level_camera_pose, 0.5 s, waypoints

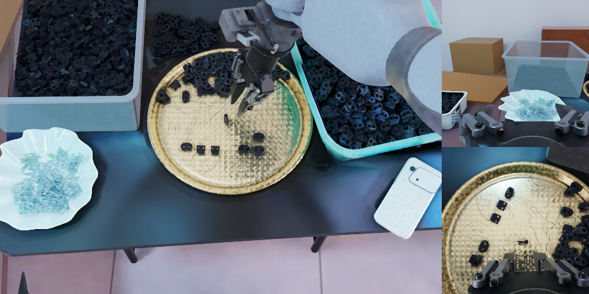R 29 870 490, -27 96 -12, -38 1 93, 28. L -318 771 160, -12 25 96, 99 -2 13, 90. Camera 915, 0 90 43, 100 0 0
R507717372473596488462501593028 L420693290488525596599498513090

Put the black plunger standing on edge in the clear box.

R503724371473596488462501593028
